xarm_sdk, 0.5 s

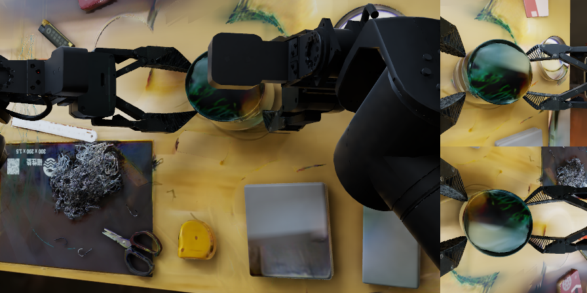R 389 48 32, 0 63 -77, 100 -1 -1, 51. L 392 155 35, 1 -63 -77, -100 -1 -1, 52. Camera 297 -196 718, 3 42 -91, 1 -91 -42
right.set_servo_cartesian([388.7, 47.6, 32.0, -179.4, -39.2, 89.1])
right.set_gripper_position(462)
left.set_servo_cartesian([391.5, 155.3, 35.4, -179.6, -39.3, -89.6])
left.set_gripper_position(463)

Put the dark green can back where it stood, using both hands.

right.set_servo_cartesian([389.1, 50.2, 31.4, -179.8, -39.8, 89.8])
right.set_gripper_position(452)
left.set_servo_cartesian([390.0, 151.2, 32.8, -179.6, -40.3, -90.4])
left.set_gripper_position(453)
